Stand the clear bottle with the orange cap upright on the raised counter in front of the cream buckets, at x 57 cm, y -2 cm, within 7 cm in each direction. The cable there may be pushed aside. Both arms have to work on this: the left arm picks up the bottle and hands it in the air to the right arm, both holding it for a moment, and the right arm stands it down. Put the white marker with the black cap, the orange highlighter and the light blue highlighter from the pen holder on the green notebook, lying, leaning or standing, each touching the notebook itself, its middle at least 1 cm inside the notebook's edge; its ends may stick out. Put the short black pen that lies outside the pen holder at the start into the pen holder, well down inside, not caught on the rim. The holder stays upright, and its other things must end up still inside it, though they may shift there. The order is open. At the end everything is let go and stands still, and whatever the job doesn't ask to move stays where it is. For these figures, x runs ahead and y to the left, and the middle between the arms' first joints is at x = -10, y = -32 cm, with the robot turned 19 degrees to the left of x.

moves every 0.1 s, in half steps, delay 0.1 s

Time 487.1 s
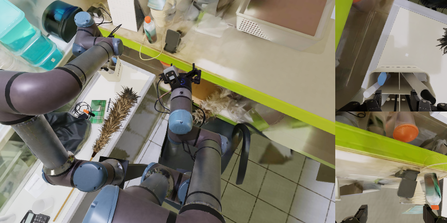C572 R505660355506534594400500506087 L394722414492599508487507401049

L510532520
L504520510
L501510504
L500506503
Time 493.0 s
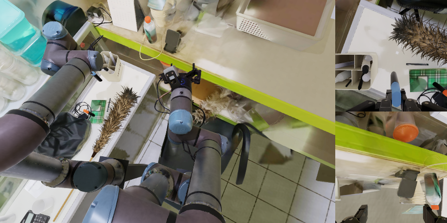C572 R505660355506534594400500506087 L379700372492600504488503401016

L438572311
L438572311496500501490
L443586323
L446602336
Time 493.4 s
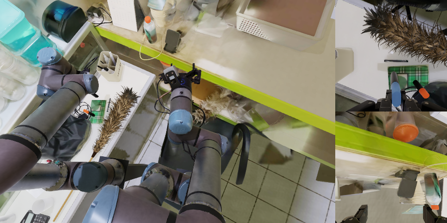C572 R505660355506534594400500506087 L370710347492600502488501401016

L460620378
L472632418
L484618452
L492600473
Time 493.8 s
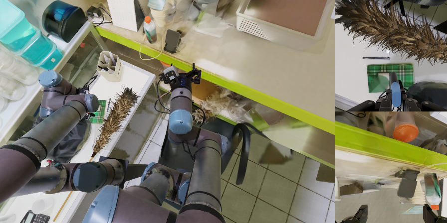C572 R505660355506534594400500506087 L366723334491600502488501401016

L495568486
L498542491
L497522494
L499510496
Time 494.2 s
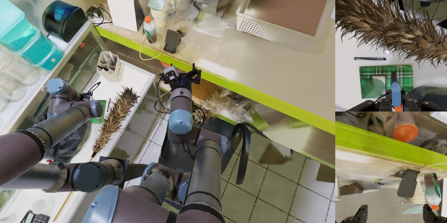C572 R505660355506534594400500506087 L365733332491600502488501401016

L499504496
hold
hold
hold
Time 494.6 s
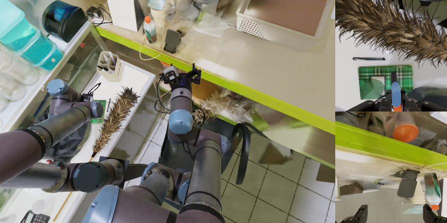C572 R505660355506534594400500506087 L365733332491600502488501401016

hold
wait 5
L500514503499500499490
L500526503
L500532503
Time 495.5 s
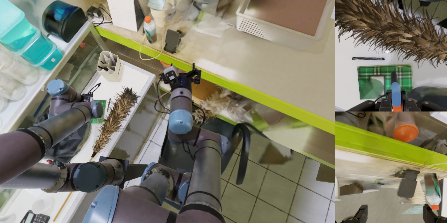C572 R505660355506534594400500506087 L365734331491600501488500401016

L500534503
L501526501
L501520499
L501512499499500501514
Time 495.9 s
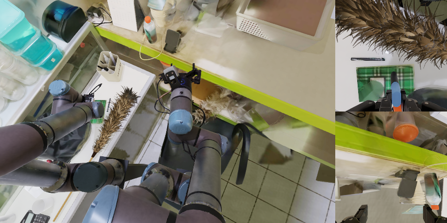C572 R505660355506534594400500506087 L365737332492600501488500401016

L501508499499500501514
L501504499499500501514
L501504499500500500514
L500502497500500500514
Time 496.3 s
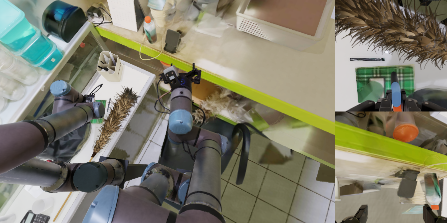C572 R505660355506534594400500506087 L365738332491600501488500401030

L499502499
hold
hold
hold
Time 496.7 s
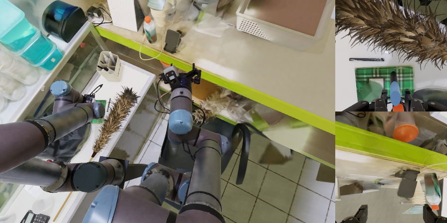C572 R505660355506534594400500506087 L365738332491600501488500401030

L500480500
L500458500
L513446521497524497500
L525440545495546494500
L544474579489584491500
L558508606486614488500
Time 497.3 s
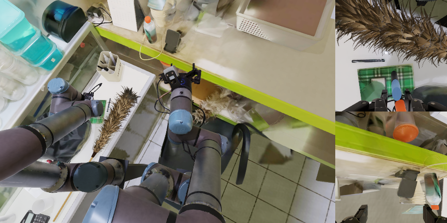C572 R505660355506534594400500506087 L366733333492600500480499402030

L567542622482634486500
L572568631482648486500
L570588625481654485500
L565602617481658485500
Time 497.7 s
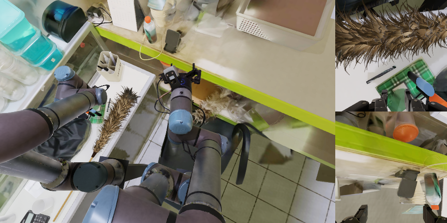C572 R505660355506534594400500506087 L373736347497600496434495425030

L549616588481650485500
L535626560484640485500
L522612537486614488493
L513596521489590491493
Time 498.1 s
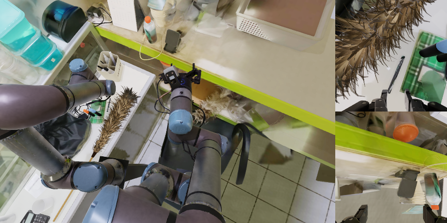C572 R505660355506534594400500506087 L380750358498599489402496479030

L507564510493560493493
L503540506496536496490
L501520504497520497495
L501508504499510499500
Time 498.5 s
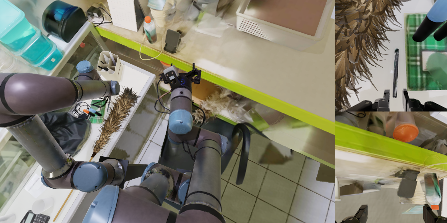C572 R505660355506534594400500506087 L381759359498599486401500510023

L501504504
hold
hold
hold
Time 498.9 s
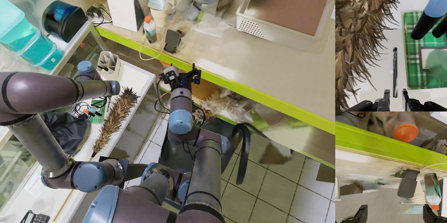C572 R505660355506534594400500506087 L381760360498599486401500513022

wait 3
L500510500
L501524501
L501532501
L500536503
L500534503
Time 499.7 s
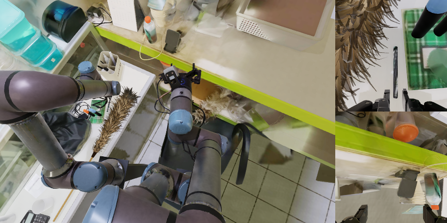C572 R505660355506534594400500506087 L381763360498599486401500512022

L499530501
L500520500
L500514500
L500508500500500500478
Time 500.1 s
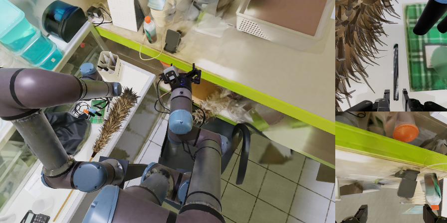C572 R505660355506534594400500506087 L381766360498599486401500512022

L500504500500500500478
L500502500500500500478
L500498500
L500498500501500501485
